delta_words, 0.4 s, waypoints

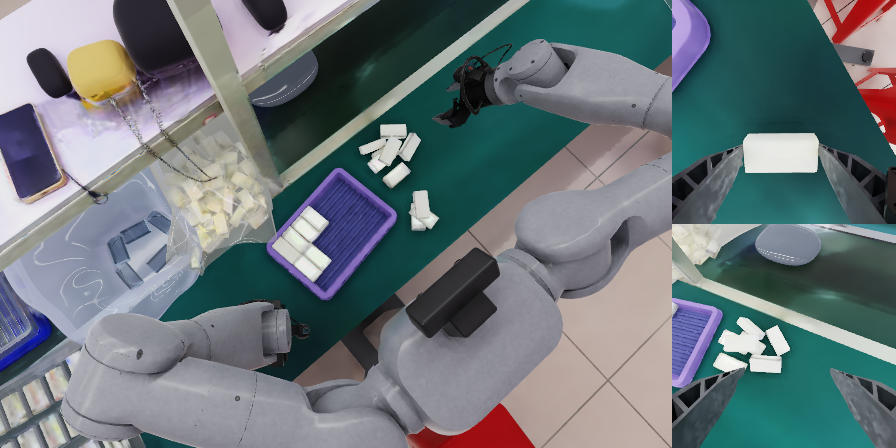R 252 898 504, -48 84 24, 46 1 89, 82. L -134 1048 -15, 0 100 0, 8 0 -100, 68. Camera 1089, 0 97 23, 100 0 0

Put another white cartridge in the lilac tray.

L right 9 up 42 away 19 tipaway 0 close 10
